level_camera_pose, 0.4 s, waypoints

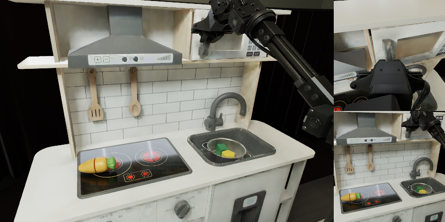R 102 27 557, -10 46 88, 99 -1 12, 16. Camera 351, 1 38 93, 100 -3 0
R526507389490546588599499512016

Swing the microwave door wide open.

R535506377500546589600500500000
